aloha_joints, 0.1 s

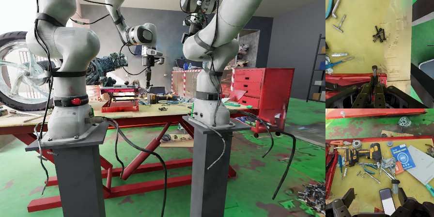R joints -6 -62 -5 -160 0 124 -9, 349 -352 384, 46 1 -89, -1 -100 -2, 90. L joints -16 -1 -32 -137 2 133 44, 322 -51 164, -1 6 -100, -100 7 1, 5. Camera -685 87 233, 95 -22 -22, -23 -97 0
[-0.286, -0.026, -0.556, -2.389, 0.037, 2.314, 0.771, 0.05, -0.097, -1.088, -0.086, -2.797, 0.008, 2.168, -0.150, 1.00]

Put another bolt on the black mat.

[-0.267, -0.217, -0.521, -2.466, -0.011, 2.202, 0.864, 0.00, -0.097, -1.088, -0.086, -2.797, 0.008, 2.168, -0.150, 1.00]
